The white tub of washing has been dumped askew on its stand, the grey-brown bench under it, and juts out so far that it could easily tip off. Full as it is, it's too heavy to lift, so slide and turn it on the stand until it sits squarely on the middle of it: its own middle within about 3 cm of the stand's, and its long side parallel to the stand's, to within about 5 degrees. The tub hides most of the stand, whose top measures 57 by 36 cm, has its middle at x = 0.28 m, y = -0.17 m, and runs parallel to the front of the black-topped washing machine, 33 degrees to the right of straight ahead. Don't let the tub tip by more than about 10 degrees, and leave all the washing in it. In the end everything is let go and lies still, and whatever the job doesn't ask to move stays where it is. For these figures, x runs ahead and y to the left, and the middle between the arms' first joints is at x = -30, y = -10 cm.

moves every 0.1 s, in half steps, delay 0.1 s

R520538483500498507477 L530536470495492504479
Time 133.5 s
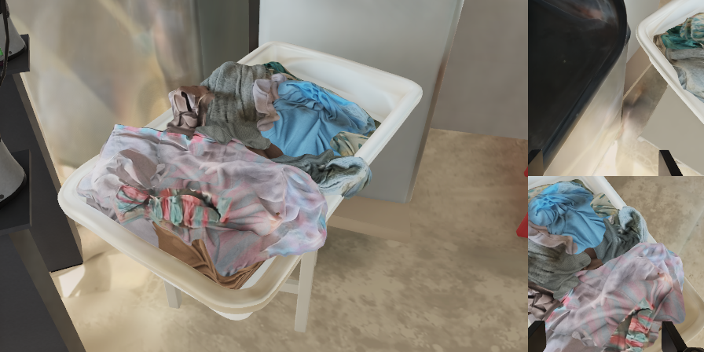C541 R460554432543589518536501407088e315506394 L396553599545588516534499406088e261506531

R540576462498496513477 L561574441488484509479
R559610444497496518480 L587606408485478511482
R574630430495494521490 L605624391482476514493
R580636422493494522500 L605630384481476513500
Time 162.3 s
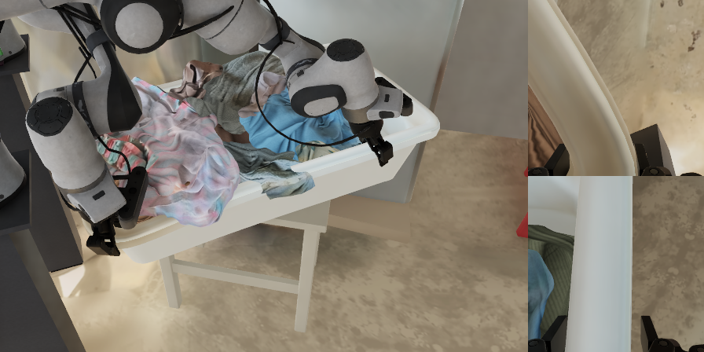C541 R574678480537590522545504411055e450568438 L428685413507599515492515401054e374563497

R522482467497500500460 L505498521496502502460
R537474446497502500460 L508498540496502502460
R551462423497502500460 L504496565
R566452400496502499460 L503492591
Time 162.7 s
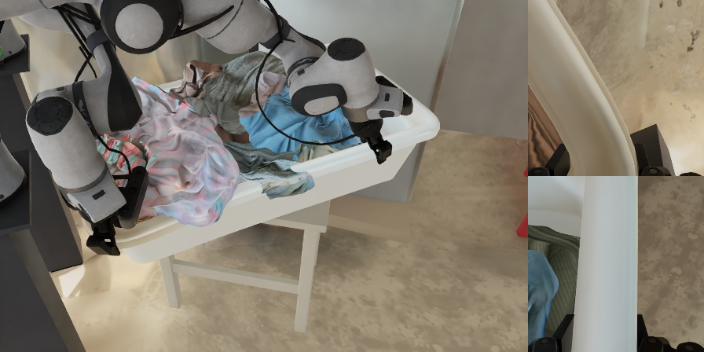C541 R574678480536590523545505411048e450568438 L428685413507599513492514401053e375562498

R569452397495502496490 L503490594
R567454395493504492490e510512460 L494490602505504504490
R565450394493506492490 L484490610509506504490
R564454393490508490490 L481492617512508504490
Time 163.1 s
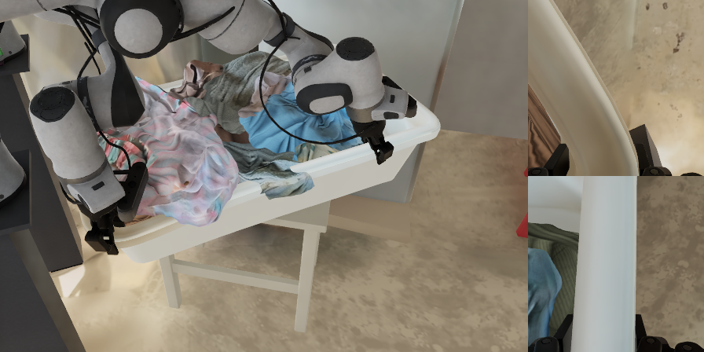C541 R574678479531592526545510411047e450569436 L427684413508600506491507401054e378557501

R559456392489510487490 L476490624514508505490
R557456388489512487490 L473492631515510506490
R554456386488514486490 L470490639515510506490
R551456383487516488490 L467490642515512506490
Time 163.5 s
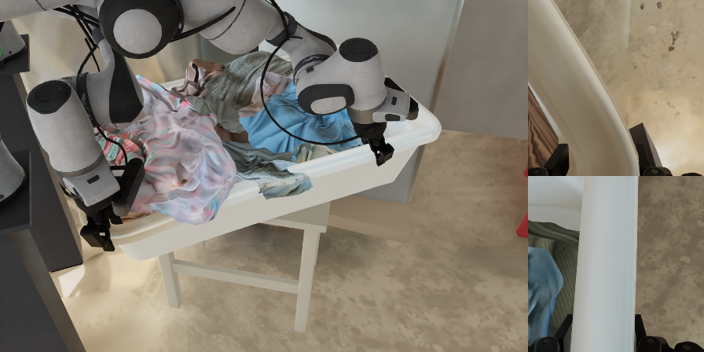C541 R573678478530592526544511411046e450568435 L425684415508600503488504401055e380552503

R549454382487516488490 L467492647516512505490
R548454381488516486490 L467488650518512506490
R551452386486514485490 L476486641519510504490
R548450387486516485490 L477488642519508504490
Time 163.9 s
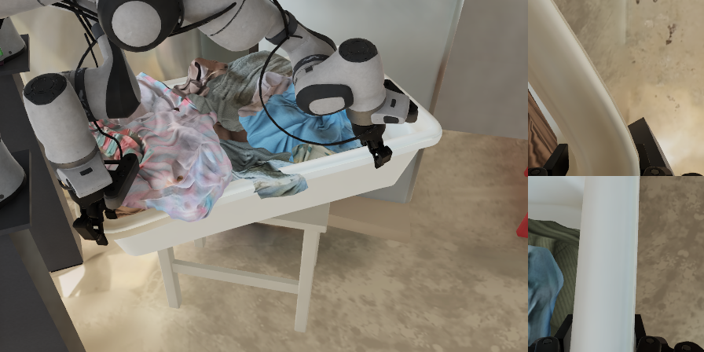C541 R572677475529592525540512409046e451565435 L421684419508600501484502401055e381548506

R547450386486516485490 L481486645519510504490
R545452384486516485490 L481482647519510504490
R549452390486514485490 L487482642519508504490e502418541
R547450388486516485490 L487488642518508503490e503422540
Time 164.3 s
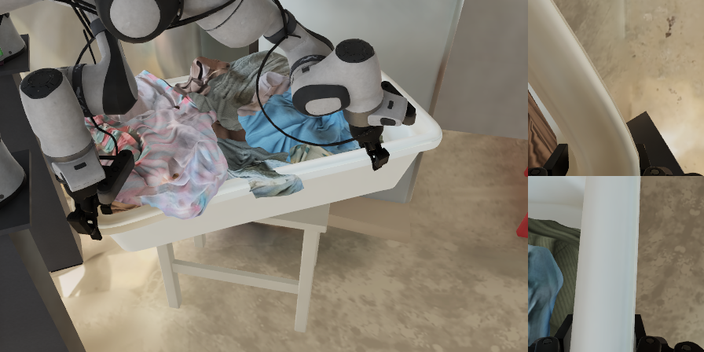C541 R570677473529593524538512408046e451561435 L417684422507600500480502402055e382544508

R551450391488514486490 L493486641519506501490e502424538
R546450387487516488490 L484486650518510503490e502416544
R546450390487514488490 L488486648520508503490
R546450387487516488490 L489490651520508503490
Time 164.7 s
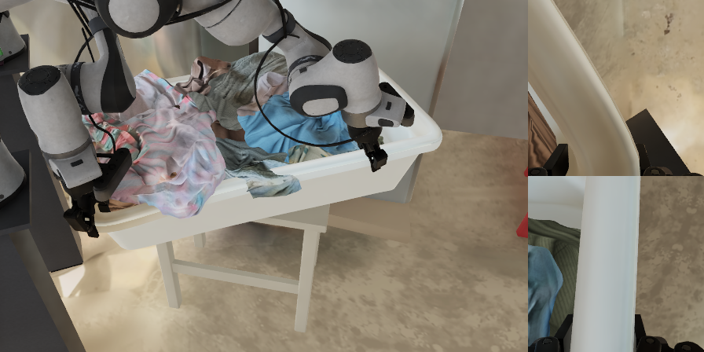C541 R569677472529593523536512407046e451559435 L415684423507600499478501402055e382542509

R549448392487514488490 L495494645520506503490e503432540
R548450394487514488490 L495492645520506503490e503432540
R545450392487514488490 L493490651520508503490
R548448394488514486490 L498490645520506503490
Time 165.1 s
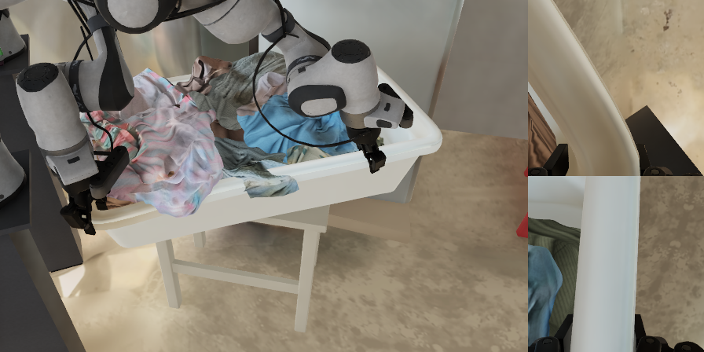C541 R569677470529593522534512407046e451558434 L413684425506600499476500403055e382541510

R545450392488514486490 L497488649519508501490
R550452395488512486490 L503488644519506501490
R547452393488514486490 L501488647519506501490
R550450395486512485490 L507486642520506500490
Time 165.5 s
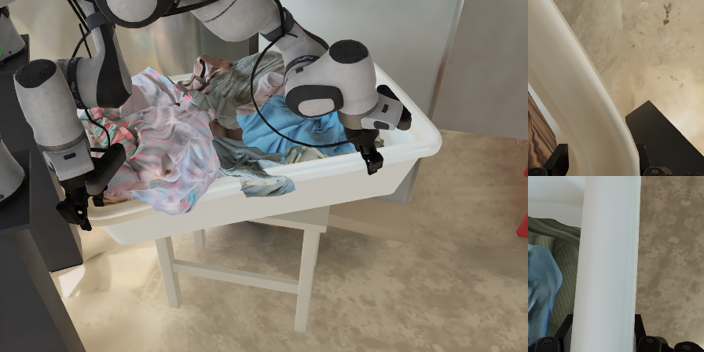C541 R567677469529593522532512406046e451556434 L411684428505600499474500404055e382538511

R547452393486514485490 L505484645518506499490
R550450395486512485490 L510482642518506499490
R545448392487514488490 L507484646518506499490
R548448394486512485490 L513484641518504499490
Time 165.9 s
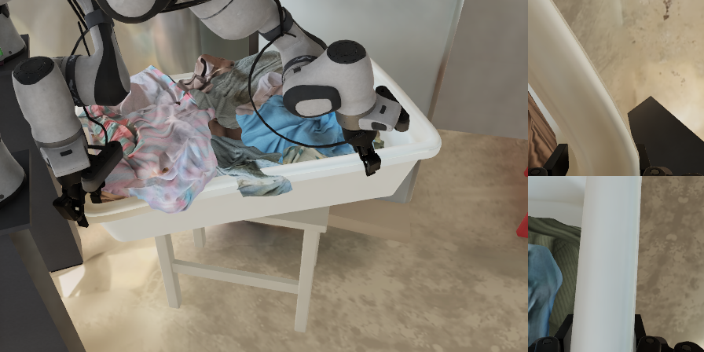C541 R566677468529593521530512405046e451554434 L408684431505600499471500404055e382537512

R545448392485514487490 L511484644517506500490
R543446388485516487490 L510488649516508499490
R543446390487514488490 L513486648516506499490e498434546
R545442392487514488490 L511484647516506499490e498434546
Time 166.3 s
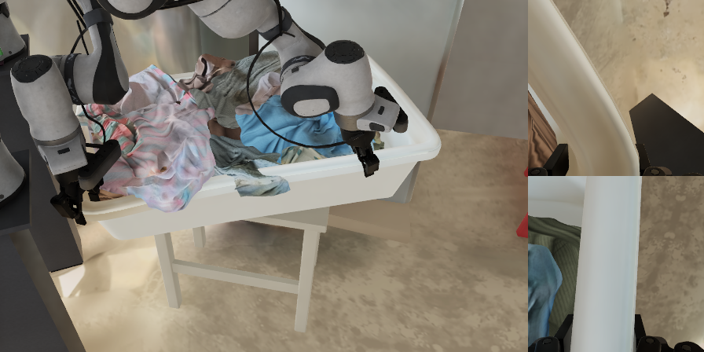C541 R565677467529594520528512405046e451552434 L407684432505600498469500405055e382535512

R547442396487512488490 L517484642518504499490
R545444392487514488490 L516486643518506499490
R542448389485514487490 L513484648517506497490
R543448390486514485490 L516482643517506497490
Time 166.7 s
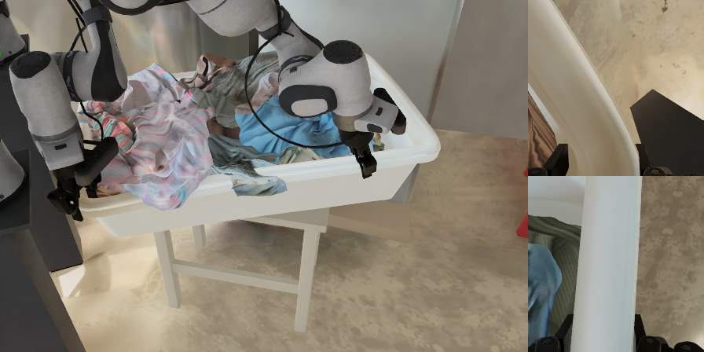C541 R563677465528594520526512404046e451551434 L405683435504600498467499406055e382534514

R545450394486512485490 L520482641517504497490
R541450391485514487490 L519482643517506497490e495438544
R542452392487514488490 L519482643517506497490
R544452393487512488490 L521482640517504497490
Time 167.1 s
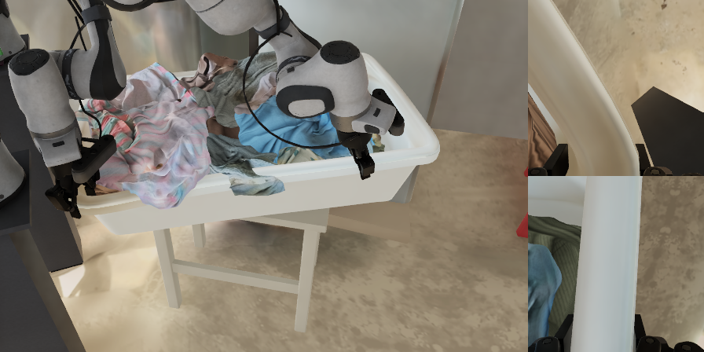C541 R562677464529594519524512404046e450550434 L403683437504600497465499406055e382532514

R541454391487514488490 L520482641517506497490
R536456387487514488490 L518482647516506499490
R537456388487514488490 L519482646516506499490e494438545
R537456388487514488490 L521480644516506499490e494436545
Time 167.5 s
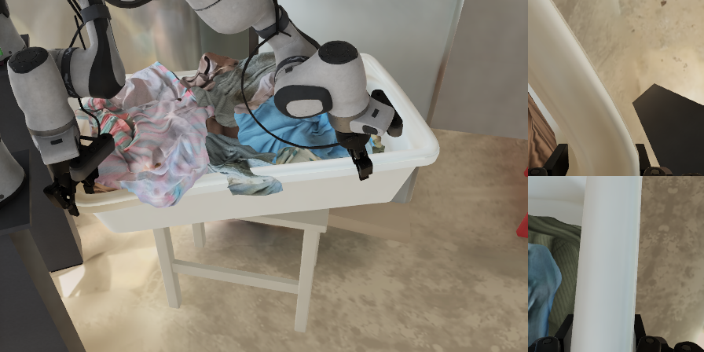C541 R562677463529594519523512403046e450549434 L402683439504600497464499407056e382531515

R541456391487512488490 L524476639517504497490
R534458389487514488490 L523480641517506497490
R530456385485514489490 L519482646515508496490
R531452386485514489490 L523484641515506496490
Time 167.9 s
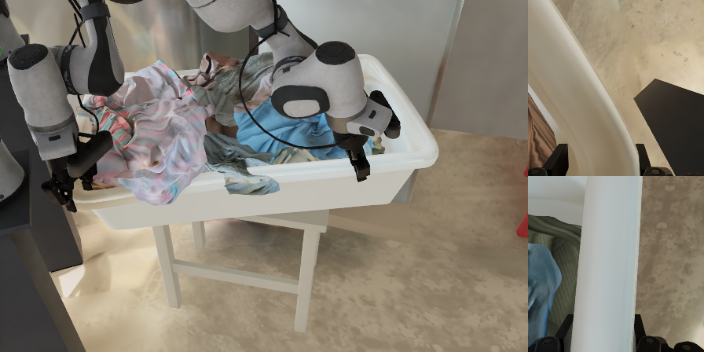C541 R560677462529594518521513403046e450547434 L400683441503600497461498408056e382530516

R525454385485516489490 L518484645515508496490
R530452388485514489490 L524486639515506496490
R524454386485514489490 L521484644515506496490
R518456384485516489490 L518482647514508498490
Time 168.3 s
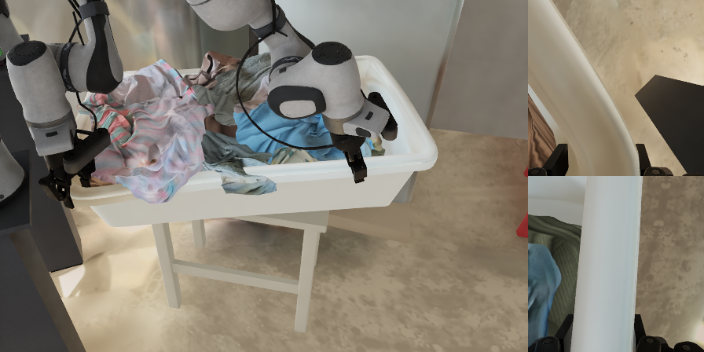C541 R559677461529594517518513402046e450545434 L398683444503600496459498409056e382528517

R521458387485514489490 L522484643515508496490
R516458383486516492490 L519482646514508498490
R520462388486514492490 L524484639515506496490
R515466385486514492490 L520482641515508496490
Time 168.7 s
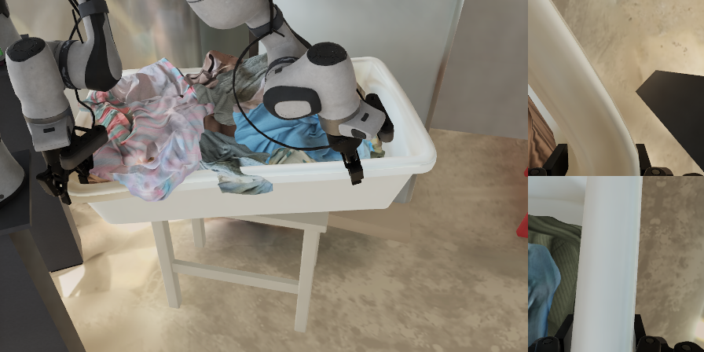C541 R557677459529594517515512402046e449544434 L395683447502600496456497410056e382527518

R508468384486516492490 L518484645514508498490
R511468387486514492490 L521482640514508498490
R505466385486516492490 L519484643514508498490
R499468383485516494490 L515484645514510498490
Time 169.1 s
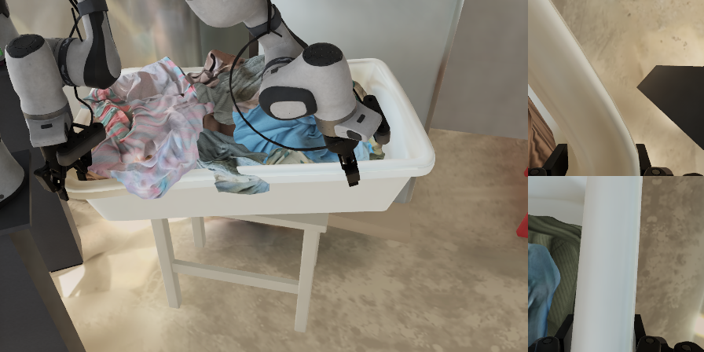C541 R555677458530594516512513402046e449542434 L393683450501600495453496412056e381526519

R502468385485516494490 L520484639515508496490
R498472384486516495490 L516482641515508496490
R492472382486516495490 L513484644515510496490
R486474381485518497490 L509482646515510496490
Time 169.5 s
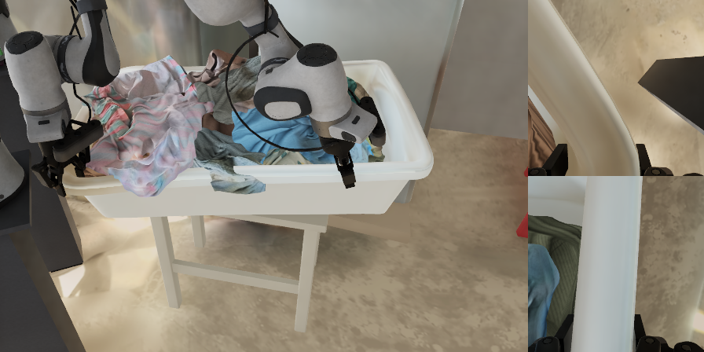C541 R553676456530594515509512401046e449540434 L391683453501600495450496413056e381524519

R488476385485516497490 L514480639515508496490
R484478384487518498490 L511480640515510496490
R478476382487518498490 L509482640515510496490
R472476380486520499490 L505480642515510496490
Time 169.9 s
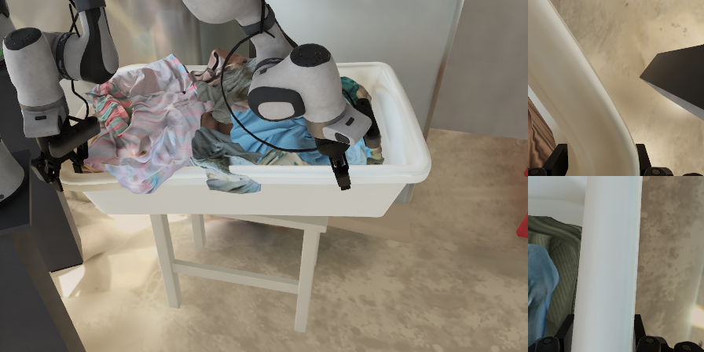C541 R550676454531594513506512401046e448538434 L388683457500600495447496415056e381523520

R464478380486520499490 L500480642515512496490
R460476379487520501490 L499476640514512495490
R454476380487520501490 L497478639515512493490
R452478380487520501490 L495478635515512493490
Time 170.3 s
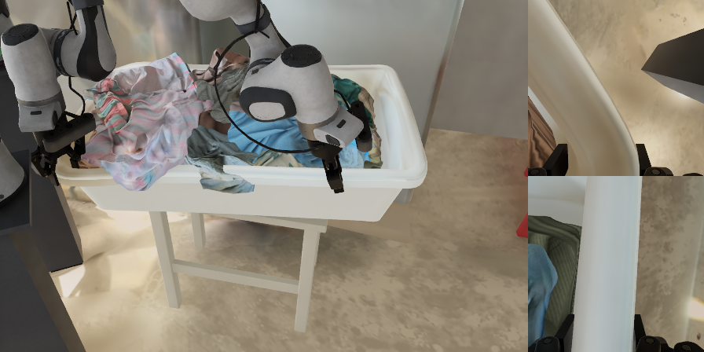C541 R546676451531594511501512401046e447535434 L385683462500600495442496419056e380521521

R449478381487520501490e482448487 L493474631515510493490
R440476379486522502490 L484472630515512496490
R436476384489522505490 L482470633515512496490e463436517
R442474393489520505490 L484466630514512495490e461436519
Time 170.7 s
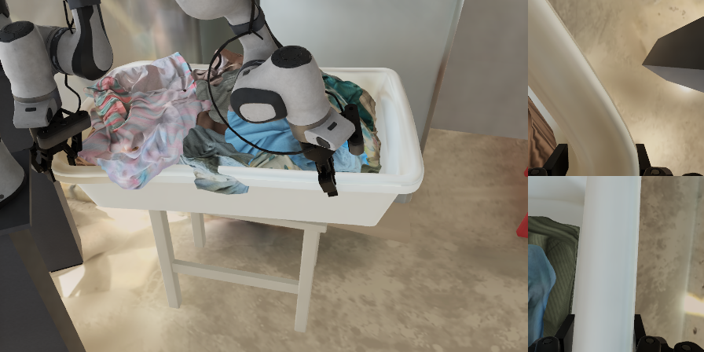C541 R542676448532594509496511401046e446533434 L381683466500600496439496421055e379519520

R447474399489516505490 L488468621514508495490
R457470406490514503490 L495466608514506495490
R460470409489514502490 L498466598512504494490
R464472411490512500490 L500468592511502495490
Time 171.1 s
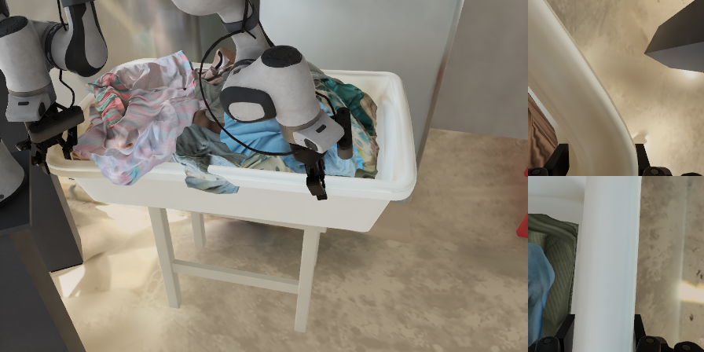C541 R537676445530595507491510401046e445530433 L377682471499600497434498425055e377517520

R471474414490510500490 L504470585509500494490
R476476421490510500490 L505470578509500494490
R479478427490508500490 L502476571509498494490
R480480429490508500490 L504476570509498494490
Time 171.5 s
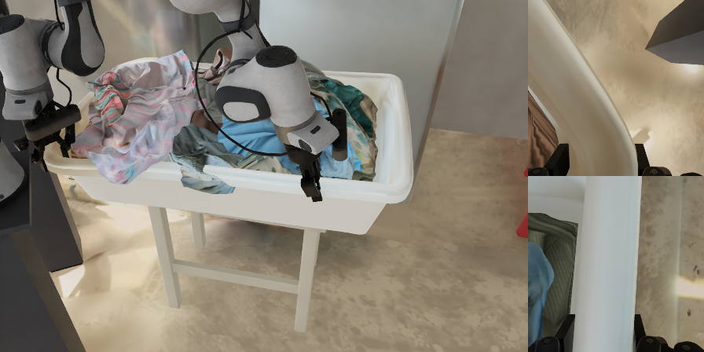C541 R534676443530595506489510401046e445528433 L375682473500600498433498426054e376516519

R482480430490508500490 L505476568508498496490
R482480430490508500490 L505478568508498496490
R482480430490508500490 L505478568508498496490
R484480431490508500490 L505478568508498496490
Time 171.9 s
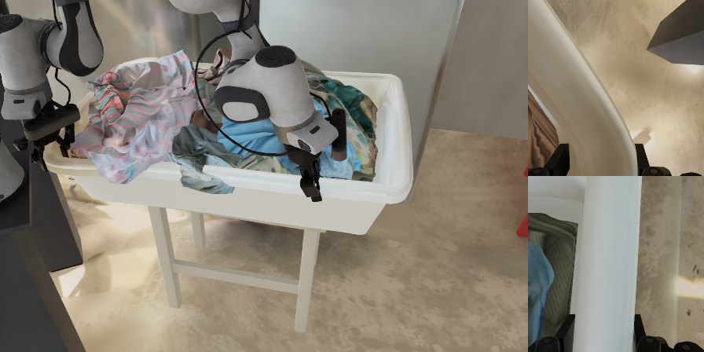C541 R534676443530595506489510401046e445528433 L375682473500600498433499426054e376516519

R500500500500500500490 L500500500500500500490
hold
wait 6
R517486517496502499490 L519498524503496500490
R531472532491502498490 L537494544508494499490
